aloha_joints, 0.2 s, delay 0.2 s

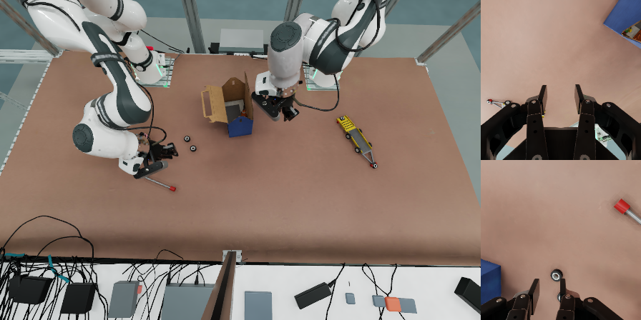R joints 8 25 10 -99 17 116 -10, 572 -260 185, -20 30 -93, 28 -90 -35, 28. L joints -57 6 17 -109 6 106 8, 428 194 283, -3 19 -98, -78 -62 -9, 42. Camera 839 28 932, -32 0 -95, -2 100 1
[-0.993, 0.109, 0.303, -1.911, 0.103, 1.854, 0.142, 0.48, 0.144, 0.430, 0.183, -1.734, 0.304, 2.024, -0.168, 0.32]

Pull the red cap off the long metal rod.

[-0.954, -0.031, 0.346, -2.109, 0.198, 1.976, 0.020, 0.58, 0.163, 0.527, 0.180, -1.640, 0.195, 2.035, -0.306, 0.36]
